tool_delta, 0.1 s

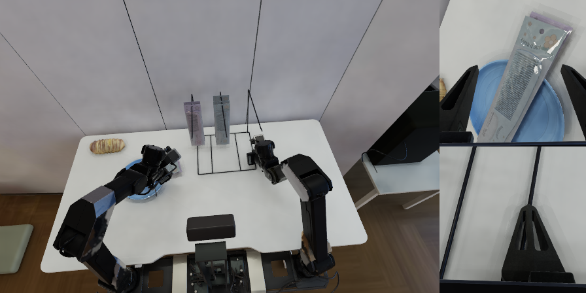R 140 888 571, -21 59 78, 97 2 25, 0. L -235 792 448, 6 75 66, 61 49 -62, 83. Camera 903, -1 83 56, 100 2 0

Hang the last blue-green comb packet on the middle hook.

R471503504499490499500 L465489487479486511501
